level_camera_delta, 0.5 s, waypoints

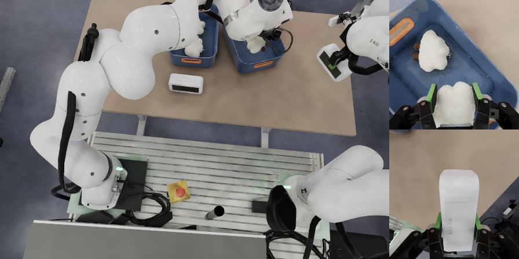R 547 838 549, 0 100 0, 90 0 43, 47. L 278 878 701, 18 91 37, 91 -1 -42, 57. Camera 987, 1 95 32, 100 -1 0

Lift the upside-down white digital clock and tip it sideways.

R500499501500500500460 L508568501502500500460
